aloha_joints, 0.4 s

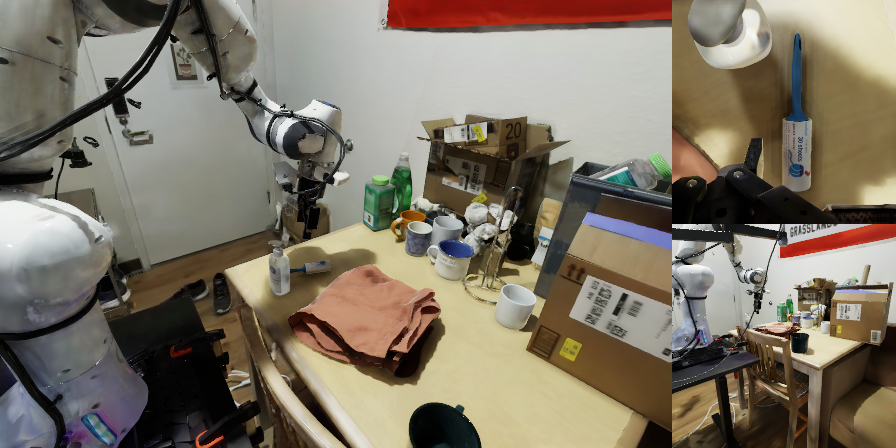R joints 34 22 -14 -118 18 132 26, 511 223 143, -16 10 -98, 33 94 4, 85. Camera 124 -474 597, 51 71 -48, 82 -57 3
[0.590, 0.390, -0.236, -2.063, 0.317, 2.295, 0.454, 1.00]

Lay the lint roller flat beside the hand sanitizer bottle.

[0.599, 0.419, -0.245, -2.026, 0.287, 2.268, 0.496, 1.00]
